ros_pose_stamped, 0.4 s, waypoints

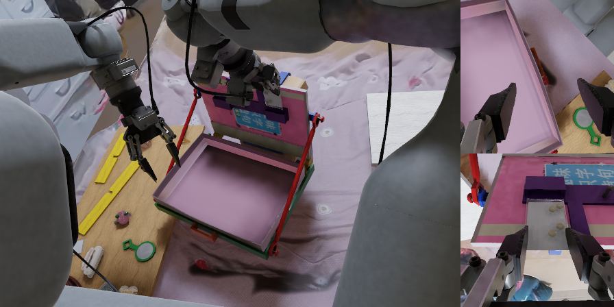R 595 -55 363, 47 -17 -87, 33 95 -1, 39. L 425 165 290, -44 -34 -83, -78 60 18, 57. Camera 1 -193 860, 61 29 -74, 19 -96 -22
right_pose: {position: {x: 0.5952, y: -0.0549, z: 0.3626}, orientation: {x: 0.159, y: 0.953, z: -0.047, w: 0.254}}
right_gripper: {position: 0.0389}
left_pose: {position: {x: 0.4246, y: 0.1648, z: 0.2903}, orientation: {x: 0.446, y: -0.846, z: 0.048, w: 0.287}}
left_gripper: {position: 0.0573}

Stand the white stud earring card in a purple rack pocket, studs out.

right_pose: {position: {x: 0.5975, y: -0.0559, z: 0.3511}, orientation: {x: 0.168, y: 0.950, z: -0.045, w: 0.258}}
right_gripper: {position: 0.0000}
left_pose: {position: {x: 0.4246, y: 0.1649, z: 0.2901}, orientation: {x: 0.446, y: -0.846, z: 0.048, w: 0.287}}
